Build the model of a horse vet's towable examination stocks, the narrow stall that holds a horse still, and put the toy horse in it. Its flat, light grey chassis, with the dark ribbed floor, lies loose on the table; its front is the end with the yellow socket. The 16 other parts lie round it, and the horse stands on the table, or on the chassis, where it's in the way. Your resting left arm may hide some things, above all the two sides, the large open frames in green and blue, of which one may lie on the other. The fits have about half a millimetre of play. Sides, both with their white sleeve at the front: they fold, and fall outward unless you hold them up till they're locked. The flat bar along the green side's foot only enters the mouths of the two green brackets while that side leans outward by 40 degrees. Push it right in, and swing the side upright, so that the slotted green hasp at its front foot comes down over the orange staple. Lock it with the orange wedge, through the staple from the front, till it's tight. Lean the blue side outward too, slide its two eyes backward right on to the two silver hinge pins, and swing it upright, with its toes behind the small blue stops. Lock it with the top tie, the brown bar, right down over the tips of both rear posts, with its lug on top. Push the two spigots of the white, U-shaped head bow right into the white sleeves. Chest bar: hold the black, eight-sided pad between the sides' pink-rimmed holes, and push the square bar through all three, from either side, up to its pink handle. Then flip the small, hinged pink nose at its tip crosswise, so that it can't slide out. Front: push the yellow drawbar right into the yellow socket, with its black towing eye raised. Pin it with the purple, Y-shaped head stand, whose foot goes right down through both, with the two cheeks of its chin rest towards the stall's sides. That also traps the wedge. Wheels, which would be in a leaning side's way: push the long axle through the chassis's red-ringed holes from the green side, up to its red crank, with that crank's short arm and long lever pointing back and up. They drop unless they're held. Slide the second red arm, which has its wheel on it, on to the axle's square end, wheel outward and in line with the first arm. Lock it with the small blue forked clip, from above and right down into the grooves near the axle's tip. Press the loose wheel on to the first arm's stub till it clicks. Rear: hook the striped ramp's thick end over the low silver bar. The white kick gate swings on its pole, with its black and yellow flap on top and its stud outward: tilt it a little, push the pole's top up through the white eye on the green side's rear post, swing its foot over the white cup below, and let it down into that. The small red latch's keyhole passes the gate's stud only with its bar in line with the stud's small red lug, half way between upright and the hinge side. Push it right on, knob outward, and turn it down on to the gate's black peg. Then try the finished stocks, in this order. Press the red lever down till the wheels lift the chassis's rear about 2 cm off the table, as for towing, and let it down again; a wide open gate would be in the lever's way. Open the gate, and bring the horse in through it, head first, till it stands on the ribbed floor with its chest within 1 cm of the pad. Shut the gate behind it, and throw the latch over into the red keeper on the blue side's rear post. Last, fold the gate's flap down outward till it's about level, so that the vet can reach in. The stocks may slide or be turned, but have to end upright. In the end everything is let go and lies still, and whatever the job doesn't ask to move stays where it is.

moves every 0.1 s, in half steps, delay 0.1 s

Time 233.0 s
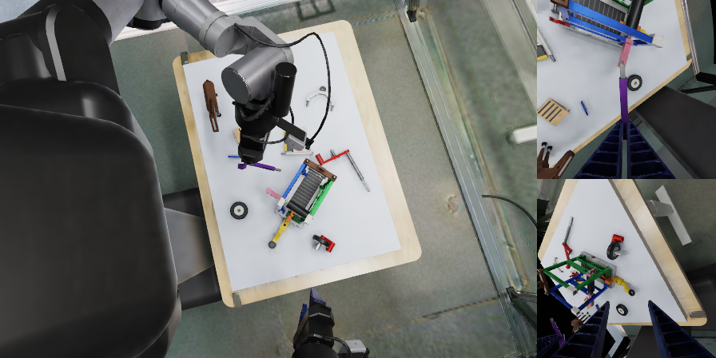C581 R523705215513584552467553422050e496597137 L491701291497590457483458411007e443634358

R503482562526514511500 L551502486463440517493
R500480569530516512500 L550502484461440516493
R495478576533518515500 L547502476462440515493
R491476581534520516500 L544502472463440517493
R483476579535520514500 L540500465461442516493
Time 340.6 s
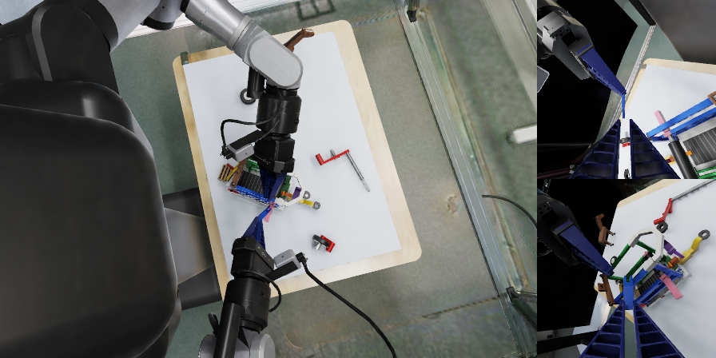C581 R494697260516550585544573448012e481629140 L498694269484550415444566550013e452632356

L504498500
L504498500
L503498499
L503498499
L503498499
L503498499
R501504498499500497490 L506498507500488506511
R503506497497500497490 L509498515498478514511
R504514495494500493490 L509500530498462527506
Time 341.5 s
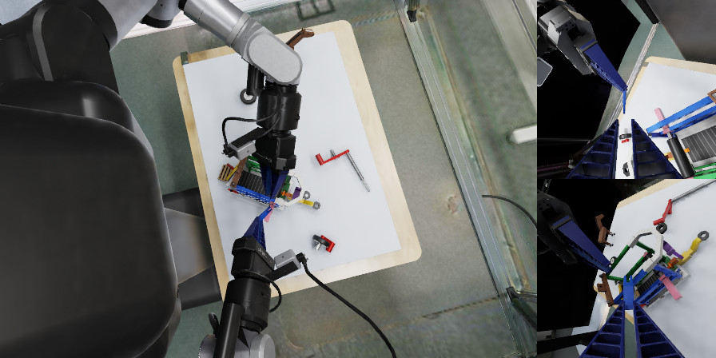C581 R494697259517551584544573447012e481629140 L499693270487549414439565546020e451631357

R507518494494500493490 L514498536496448537500
R510526491492500493490 L513500542496444542500
R513530490490500487490 L513500542494446541500
R513534488488500487490 L514500540492446540500
R514538486486500486490 L514500540490446539500
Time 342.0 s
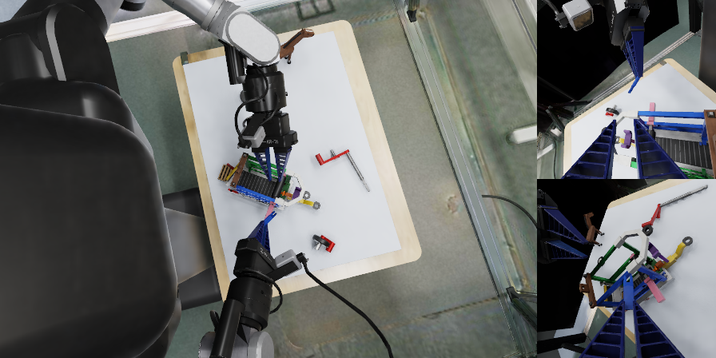C581 R497703257521555581550564442012e479631141 L503693280512545412408538507023e440626363

R517540485486500486490 L515500538489446539500e470464520
R517538485486500486490 L517500537489444539500e475462518
R519538484487500484490 L514504534488446540500
R517540485487500484490 L518502531484448539500
R515542484484500485490 L520502530482448538500
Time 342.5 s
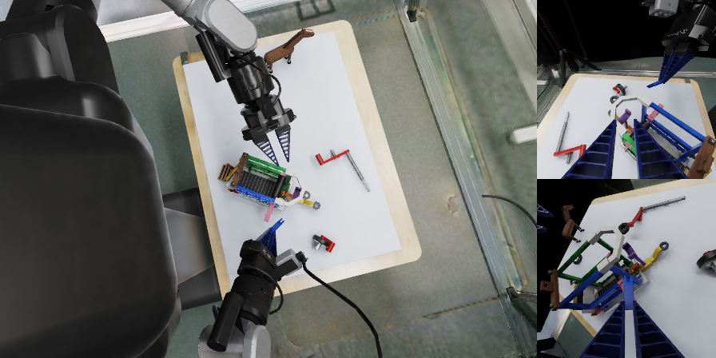C581 R502713253530561573559549436012e477635143 L508693290540545420410501456023e432619367

R517540485486500486490 L522502531480446537500
R515538484486498486490 L521502528479446537500
R516540483486500486490 L522502526479446537500
R517540485486500486490 L524500525477448536500
R515542484486500486490 L528500522476448533500
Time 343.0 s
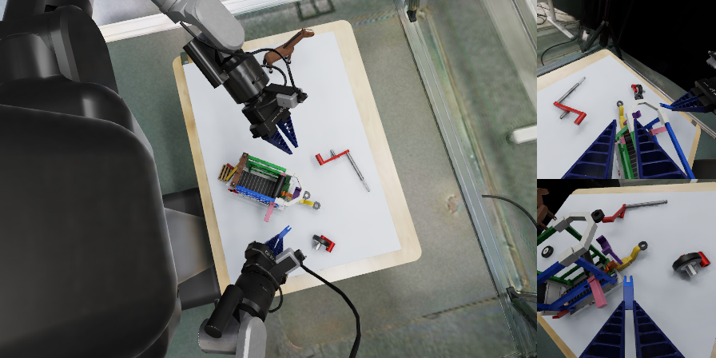C581 R507723249538565566565532431012e473640147 L515693298561549437449463422023e429615368

R517540485486500486490 L532500522474448533500
R515540484486500486490 L531500519472448532500
R518540483484500485490 L535502521473448530500
R516540483484500485490 L534506516470448531500
R517538485486500486490e469524522 L535516514470448531500
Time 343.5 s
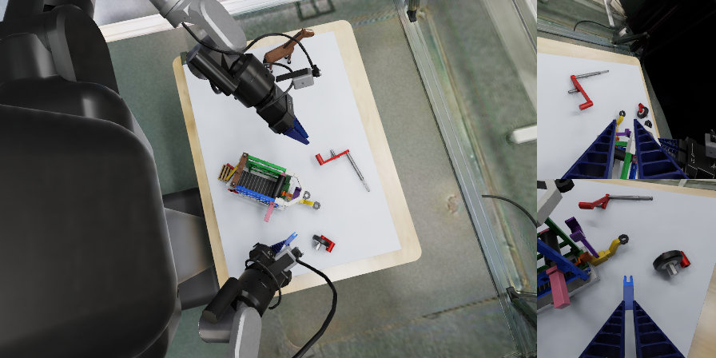C581 R512733244547567557568514428012e469646151 L524694304571556457505435424023e431616368

R515538484488500487490e467524523 L536526512471448529500
R512536487491500490490 L537546511470448531500e514560476
R506534490492500493490 L540562514470446531500e520570467
R502530496 L538574513472446532500
R498528499 L539580511474446533500
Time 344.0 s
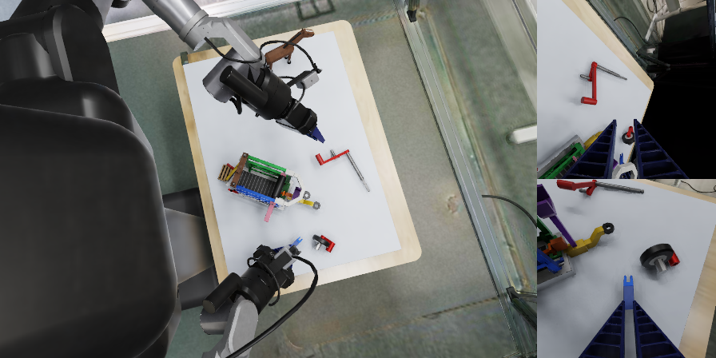C581 R516742241554567552569500428012e463651156 L532706307570567475556428460023e437628362

R498522499 L539582510476446533500
R498518499 L539586511478446534500
R497514501 L537582511478444534500
R497510501 L534576512480442533500
R499508502 L529566509482448529500
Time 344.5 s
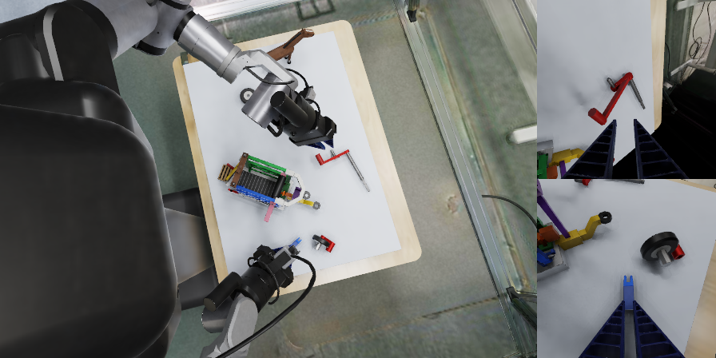C581 R516747241554567551569500428012e461653159 L541728309554584490584447511023e449643348

R497508501 L525556508483454526500
R498506504 L517540511491466518500
R497506503 L514524508495478511500
R498502504 L507512505498490506500
L504502502
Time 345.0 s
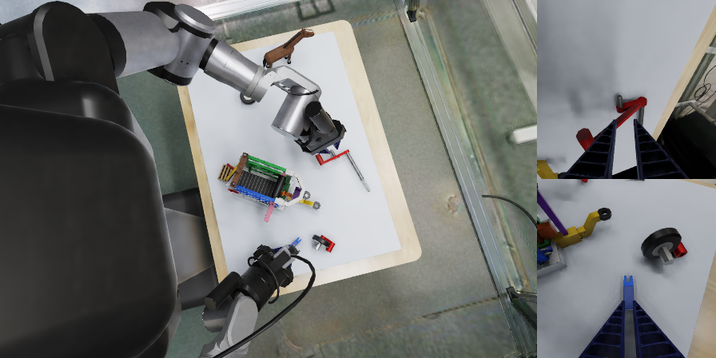C581 R516748241554567551569500428012e461653160 L545739310541591495583464542023e459648337

hold
hold
hold
R497500501500500500517
R497500501500500500517
R497500501500500500514
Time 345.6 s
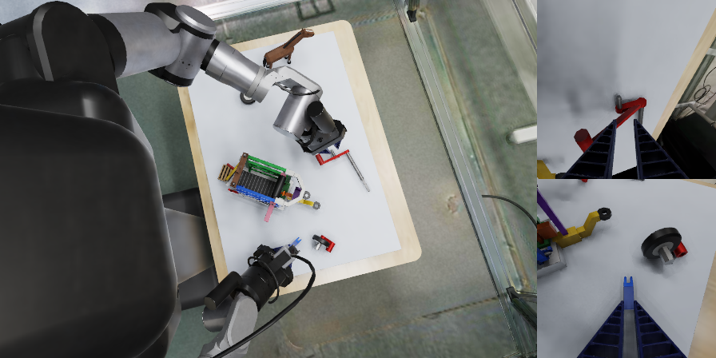C581 R516748241554567551569500428020e461653160 L546739310541591495583465543023e459648337

hold
hold
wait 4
R497478497
R492458493
R494444483507512509500
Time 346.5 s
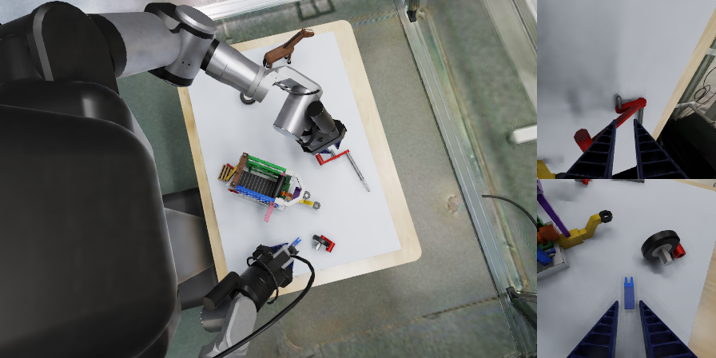C581 R515745241554567551569500428028e461652158 L546739310541591495583465543023e459648337

R498438478514524519500
R513444473521538528500
R522456472525550534500
R527462470524554536500
R525466471524554538500
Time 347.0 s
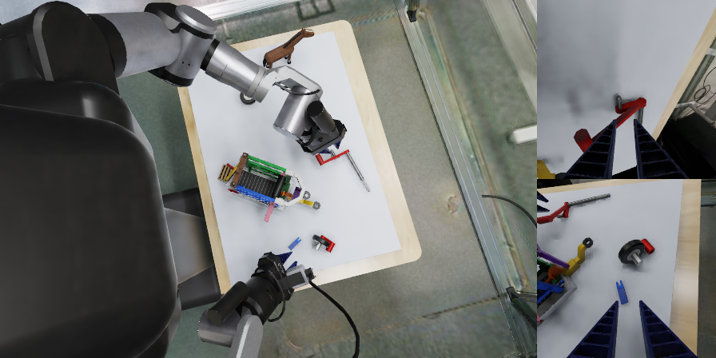C581 R517732234552573544533530411028e463646150 L546739310541591495583465543023e459648337

R528472475522554537500
R527480481522554537500 L499500502
R529486486518554535500
R529492488515556536500
R527494498515556536500
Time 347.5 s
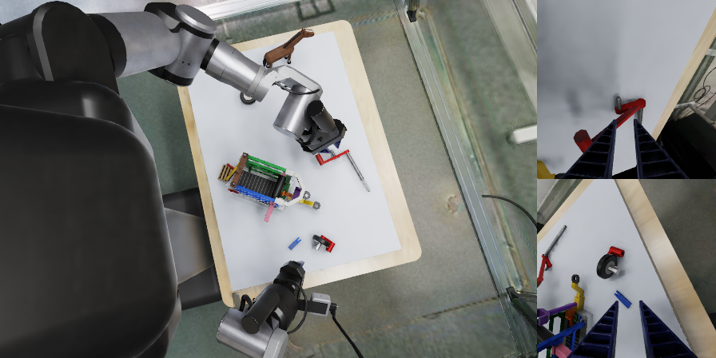C581 R522729229545583534479546414028e466645149 L546739310541591496583465543023e459648337

R527496498515558536500e506526533
R526498500512558535500e505530541
R525500502511560537500
R525500508509560536500
R524502510507560535500
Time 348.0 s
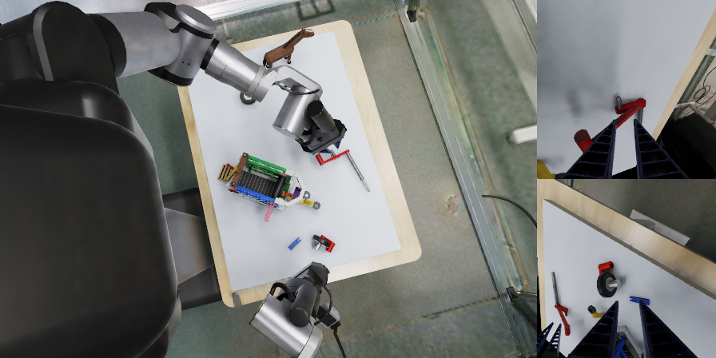C581 R526728229529593524424538447028e469651159 L545739310541591496583465543023e459648337

R519506516506560537500
R519510516504560538500
R520514521502560538500
R517516522500558537500
R514518525498558538500
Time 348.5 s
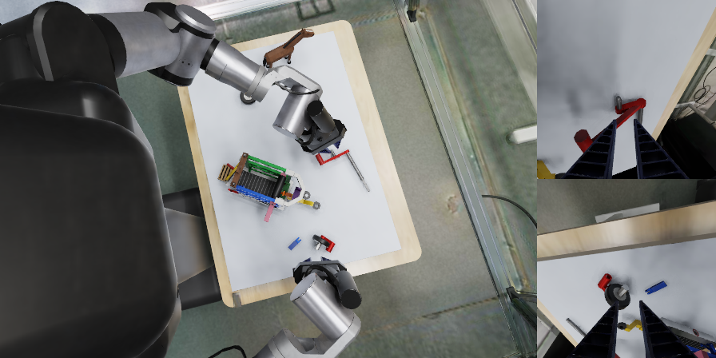C581 R530731234507598517400507498028e477656175 L545739310541591495583465543023e459648337

R514520525496560537500
R512518524491554533500
R510516519487548531500e561478551
R508510516491532522500e553476530
R509508506493518512500
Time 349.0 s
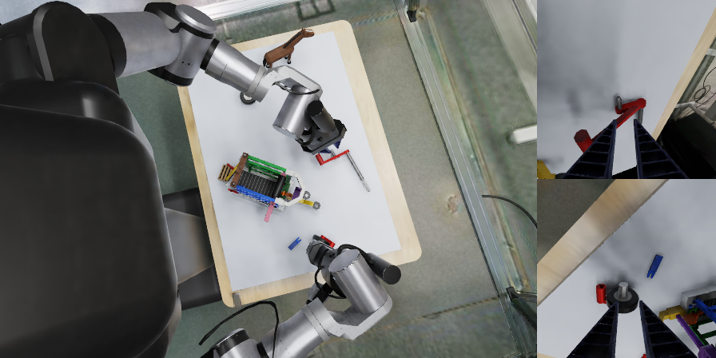C581 R533735240484598513413480545028e489655191 L545739310541591495583465543023e459648337

R504506502495510507500
hold
hold
hold
hold
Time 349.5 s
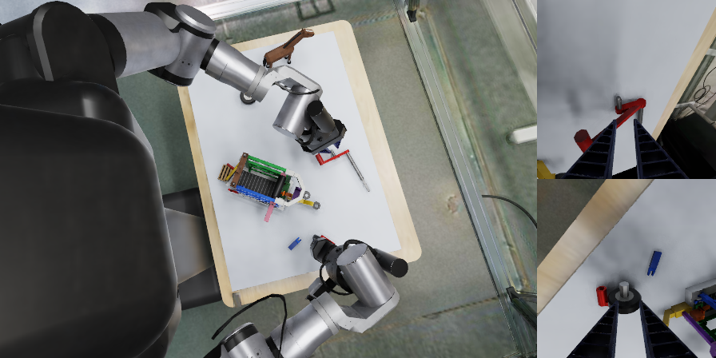C581 R533736241481597511417478551028e493653193 L545739310541591495583465543023e459648337

R500506500 L503506499
R500510500 L503512499
R499512502 L502514501
R499514502 L502514501
R498514504e512492492 L502512501
R499514502e513492490 L502512501
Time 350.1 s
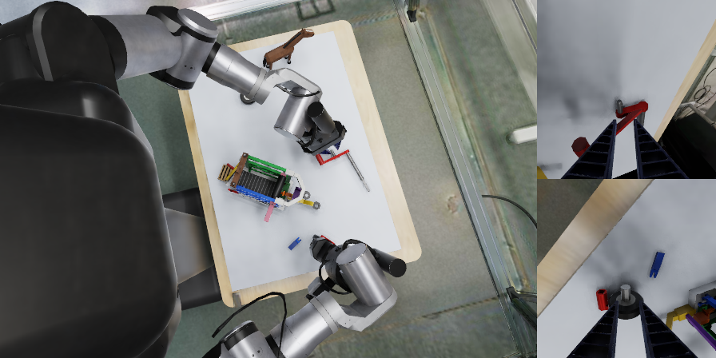C581 R533739242480597512417477551028e493653194 L546742310541591495583465543023e460648335

R502514494 L502514501
R499514497 L503514499
R500514500 L500514500
R499514502 L502514501
R497514501 L502516501
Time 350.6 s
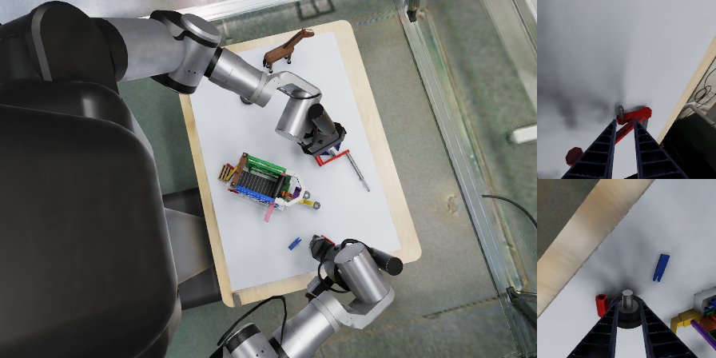C581 R533742241481597511417478551028e495652194 L547745310541591495583465543023e461649333

R497512501e509494493 L502512501
R499510502e512492492 L499510502
R502510494 L500510500
R499506497 L500506500
hold
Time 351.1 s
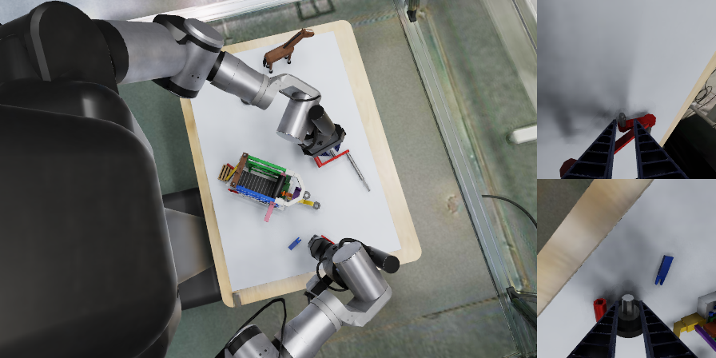C581 R533744242481597511417478551028e496651194 L547747310541591495583465543023e462649331

hold
hold
R500500500500502500472 L500502500500500500476
R500500500500502500472 L499502502500500500476
R500500500500500500486 L500500500500500500489
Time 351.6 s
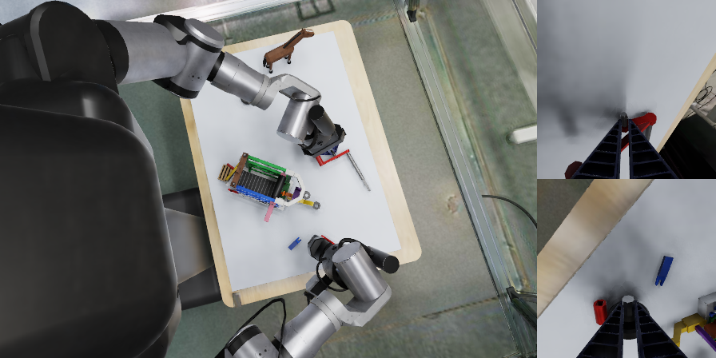C581 R533745242481597511417478552014e496651194 L547748310541591495583465543009e462649331

R502500501500500500488 L500500500500500500493
R502500501500500500488 L500500500500500500493
R500500500500500500488 L500500500500500500493
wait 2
R500478500 L500492500
R499456497 L500484500
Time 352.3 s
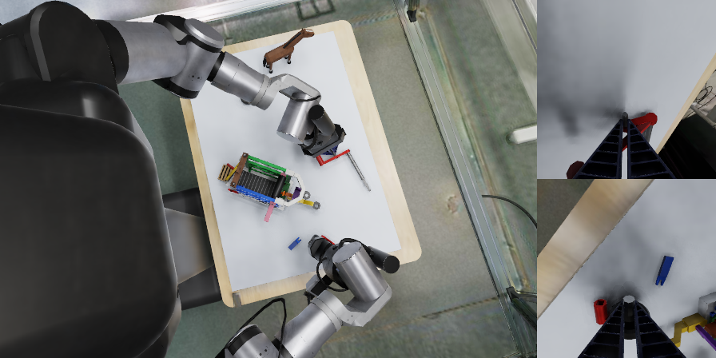C581 R533744242480597511418478552013e496651192 L547747310541591495583465543008e462649331

R488438497505480489490 L500472500
R474432496506462481490 L501462503
R457432495506446474490 L497458518504510502493
R453430498507436468490 L490460535509518504493
R447432498507434468490 L484466550513524505493
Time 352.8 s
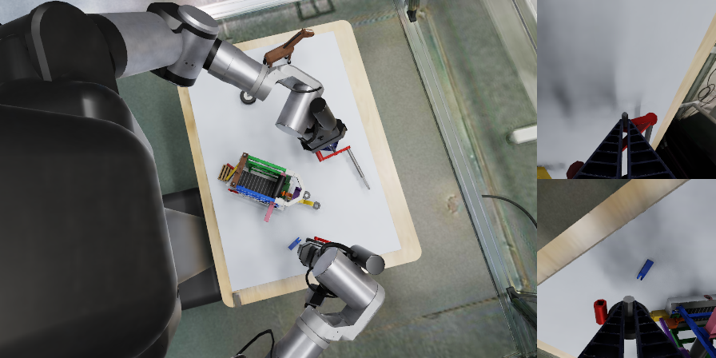C581 R527728240492599510404490524013e490652180 L545740313539592495586465538008e460646337

R447434498508434471490e489478426 L480470548515528506493
R452452502508436471490e491476436 L476474555516528509493
R453470509506436470490 L473478551513528510493
R452486513506436470490 L466484551512530513493
R455494514508434471490 L461490547512530518493
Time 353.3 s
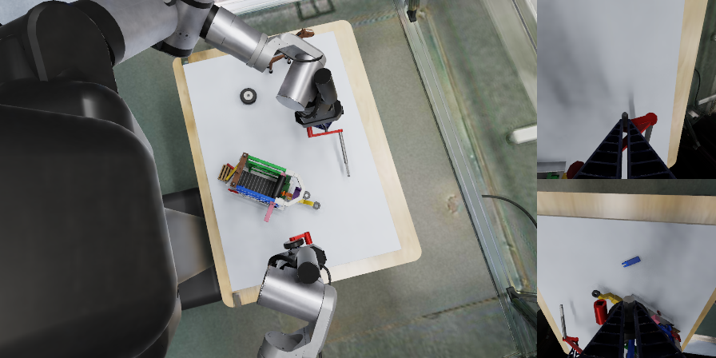C581 R515716241512598517408518466013e486648164 L538734326530595498595470511008e460638347

R455500514507436473490 L459494544510528519493
R457500515506436470490 L454498539507528520493
R458500519506436470490 L449500535503528519493
R458500524505438472490 L449500529501528520493
R461498527505436472490 L445506525497526523493
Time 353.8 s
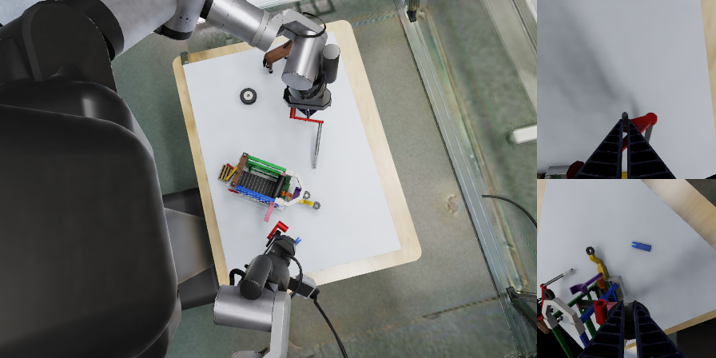C581 R504716246525590536456543421013e484643155 L524733336510599497597489479008e461633351

R465498529508436471490 L445508519495522522493
R468500530508436471490 L440516514493516523493
R466502530505436472490 L439522507488514525493
R473510534504438469490 L445526502488506525493
R478518538506438470490e522500515 L450526501490498524493
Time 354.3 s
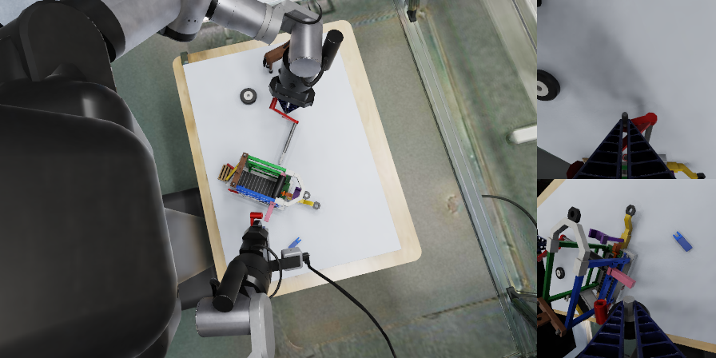C581 R496716254522582554514552416013e488640153 L510737338490599489593506464008e463633350

R477524545506436470490 L461520499492496519493
R481526546506438470490 L470516501494494515493
R482524544504444474490 L480510501496496509493
R487522538503450476490 L487508501497496507493
R491516527503464482490 L492504499498498506493
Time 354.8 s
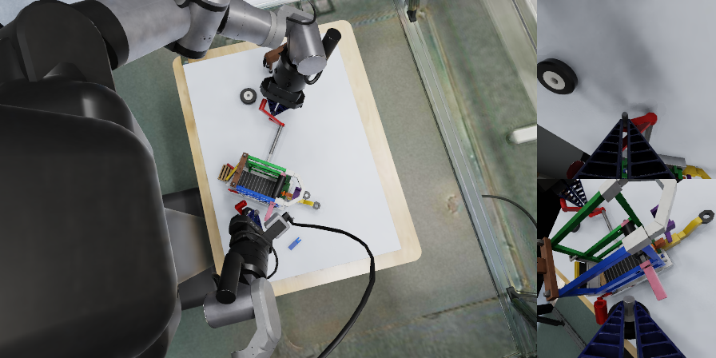C581 R490721265508574567569544442013e496639160 L501741338477596482593516466008e467636344

R496512516500478489490 L494502498
R497506507500488496490
R500500504
hold
hold
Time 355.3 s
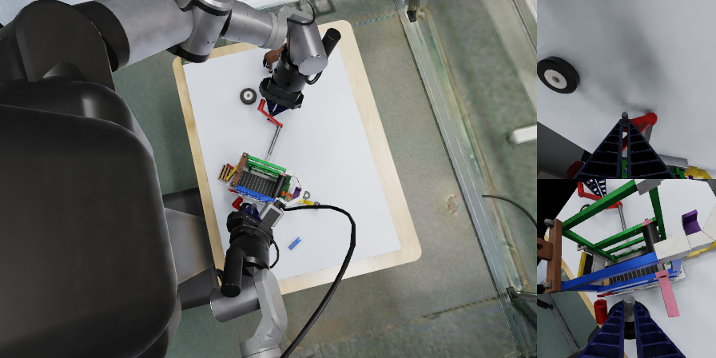C581 R488723269503573568579540454013e500638165 L501742338475595482592518466008e468637342

hold
L500502500499500502493
L498504499
L500502494
L499502493497500501493
L497502490e502502496
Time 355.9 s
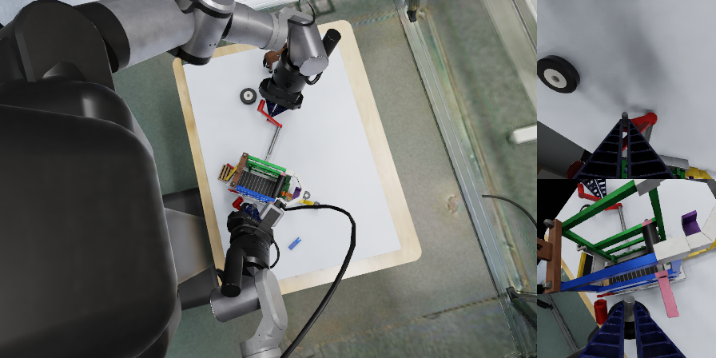C581 R489723269503573568579540454013e501638165 L500742337474595481592519466008e469637342

L498500488
L499500493
hold
hold
hold
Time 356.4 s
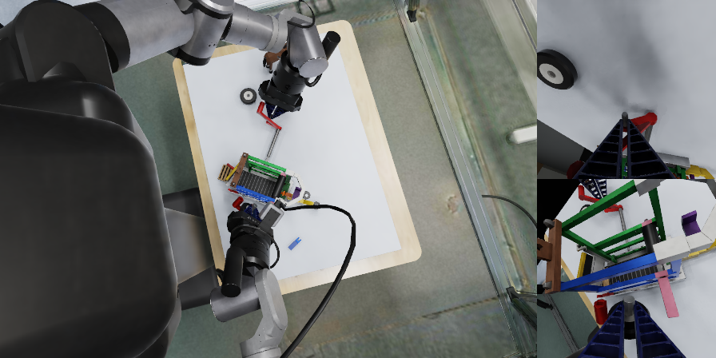C581 R489723269503573568579539454013e501638165 L500742336474594480592519466008e469637342

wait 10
L501500498
hold
L500500496
L499500493
L499500493
L499500493
L497500490
L496500488
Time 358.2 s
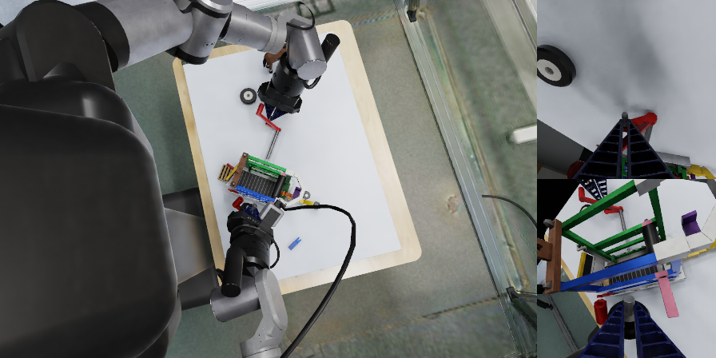C581 R489723269503573568579539454013e501638165 L499742334474594480592519466008e468637342

L497500490
L499500493
L499500493
L498500495
hold
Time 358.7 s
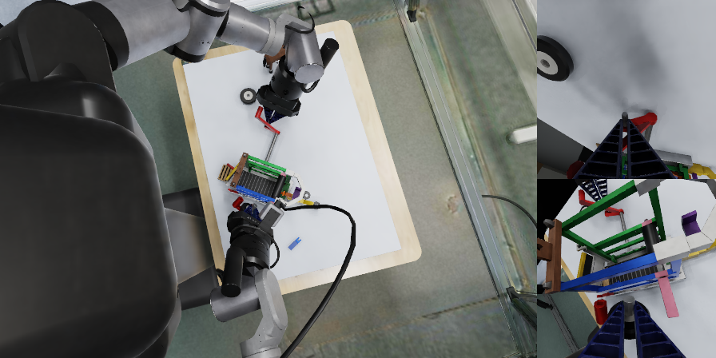C581 R489723269503573568579539454013e500638164 L498742332474594480592519466008e467637343

hold
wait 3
R495500485496510509490
R491500468493520517490
R485498453488536530490
R480498442486546540490
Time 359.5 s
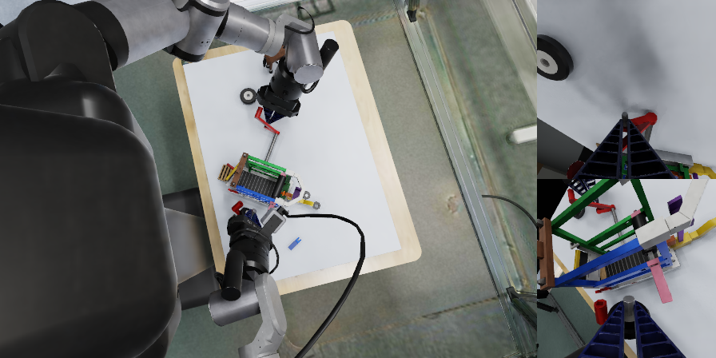C581 R488723264504576564570544443013e499638162 L498742332474594480592519466008e466638343

R480496444485550542490
R479498446483554541490
R478496452484556539490
R478498452483554536490
R482498465484554534490
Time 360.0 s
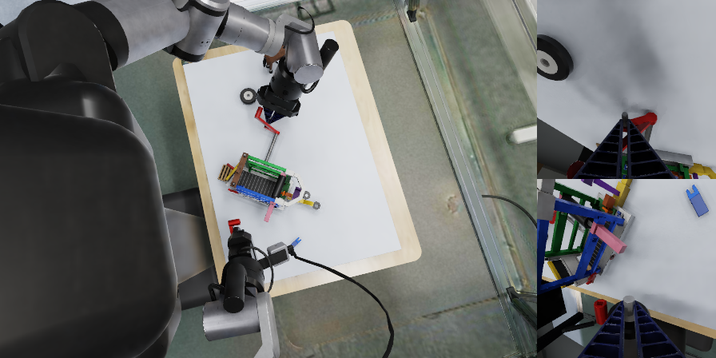C581 R483724249502587550515549414013e492637154 L498742332474594480592519466008e466638343

R482496475486558535490
R484496491486558533490e460526499
R485496500486558533490
R487496505487560531490
R487498505485560531490
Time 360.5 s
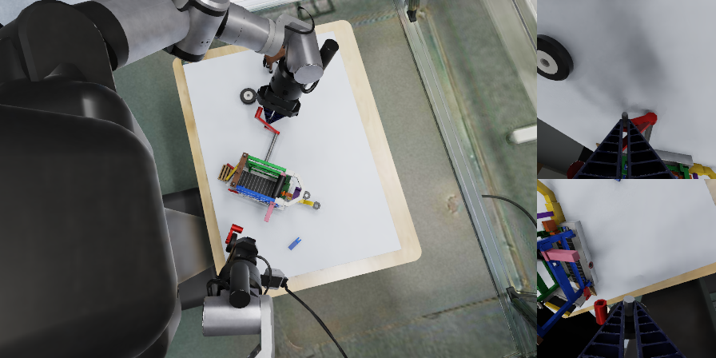C581 R479724243497593537454532417013e483642153 L498742332474594480592519466008e466638343

R484502513485560531490
R488510519484560528490
R491524533482560527490
R495536545481562525490
R495544554479562524490
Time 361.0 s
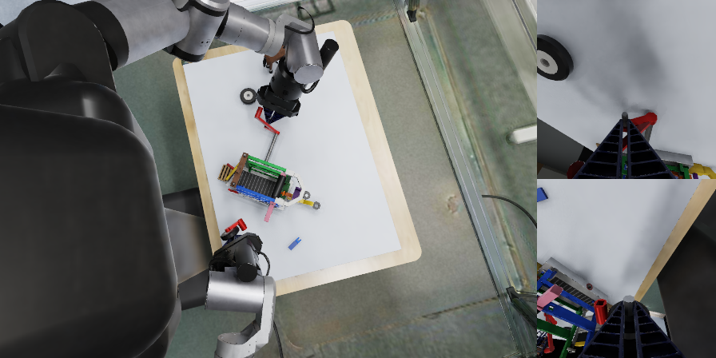C581 R476727249489596526412503453013e476652163 L498742332474594480592519466008e466638343

R494548556479562524490
R496548557478562521490
R496548552475562520490
R496542548475554518490
R495536543477548514490
